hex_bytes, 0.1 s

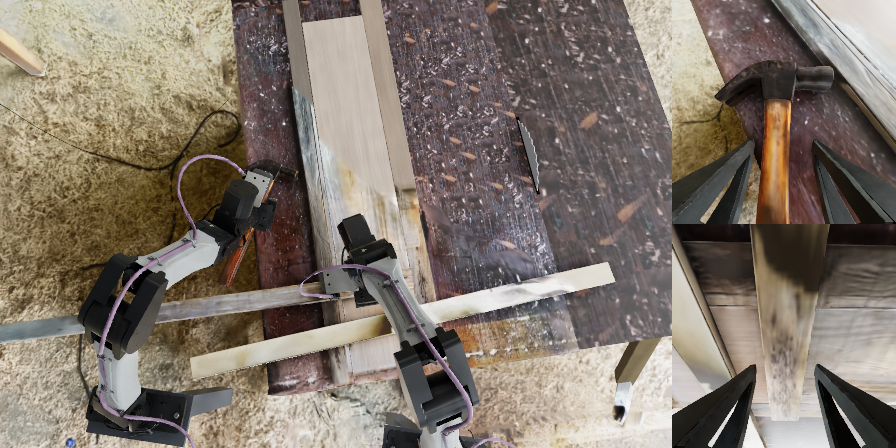R 57 1088 181, 1 100 0, -16 0 99, 58. L -186 1113 389, 23 74 63, 94 0 -35, 57. Camera 1137, -1 96 28, 100 1 0

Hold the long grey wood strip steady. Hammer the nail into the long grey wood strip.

80480282780080080059E7F77FA811800800800615
